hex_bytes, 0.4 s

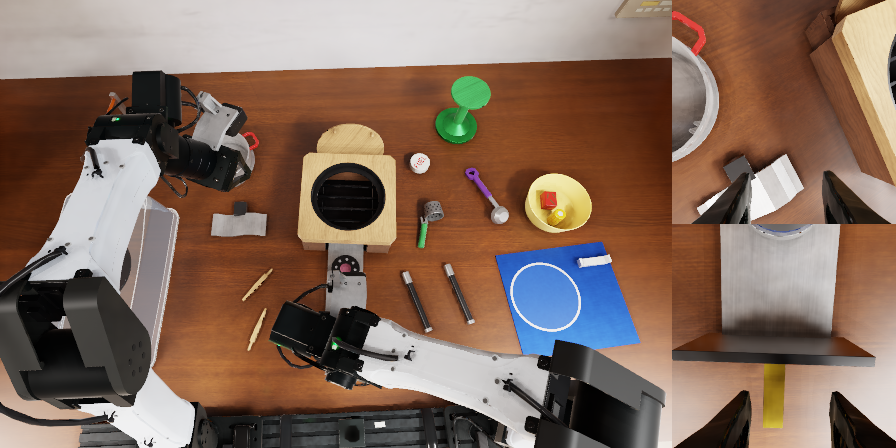R 19 743 96, 3 96 27, 100 -3 0, 40. L -171 646 351, 40 86 31, 86 -24 -44, 35. Camera 796, 0 93 36, 100 0 0

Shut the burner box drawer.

9CE7A28958558DF80E96185368596F98E63C8A5BA5
